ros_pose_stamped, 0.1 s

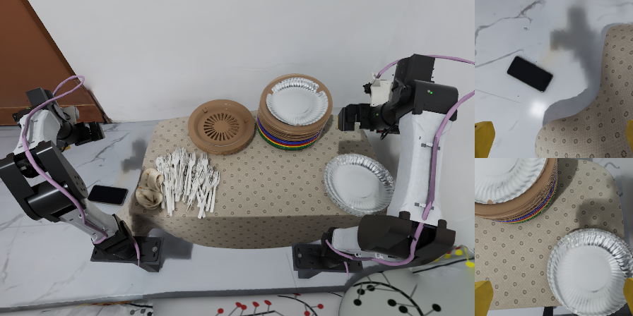R 283 -352 633, 50 2 -87, 2 -100 -1, 94. L 310 496 457, 36 13 -92, 41 -91 3, 94. Camera -172 -28 1167, 53 1 -85, 4 -100 1
right_pose: {position: {x: 0.2828, y: -0.3516, z: 0.6331}, orientation: {x: -0.966, y: -0.008, z: -0.258, w: 0.006}}
right_gripper: {position: 0.0944}
left_pose: {position: {x: 0.3101, y: 0.4960, z: 0.4567}, orientation: {x: -0.957, y: -0.211, z: -0.196, w: 0.025}}
left_gripper: {position: 0.0944}

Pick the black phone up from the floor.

left_pose: {position: {x: 0.3143, y: 0.5205, z: 0.4204}, orientation: {x: -0.947, y: -0.261, z: -0.184, w: 0.032}}
